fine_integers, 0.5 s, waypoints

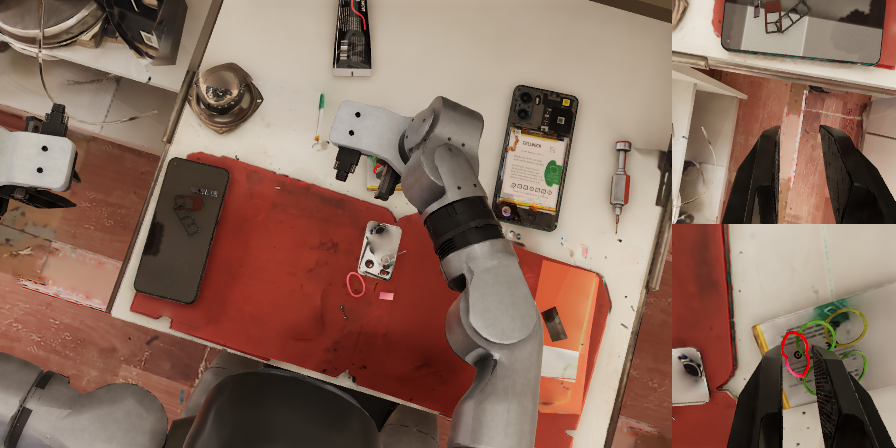R 346 7 24, -1 27 -96, 100 -2 -2, 15. L 206 307 96, 7 -48 -88, -99 -17 2, 21. Camera 101 -11 932, 18 6 -98, 30 -95 0
34594,715,2394,-20904,-20423,-2727,1470,20607,30691,9626,21090,-17775,5242,2118

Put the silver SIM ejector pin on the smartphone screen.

32800,-17,4548,-19182,-21943,-2509,3194,20643,30741,9609,21093,-17778,5269,2103
